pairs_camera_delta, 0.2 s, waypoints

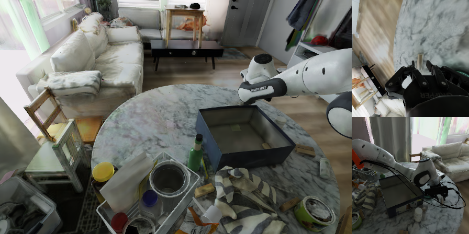R 416 -88 1004, 19 44 88, -47 82 -32, 45. Camera 585, 5 -78 -63

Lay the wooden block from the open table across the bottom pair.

position x=+1 y=+3 z=+7 rotation rx=+0.0 ry=+0.2 rz=+0.2 grip=-1
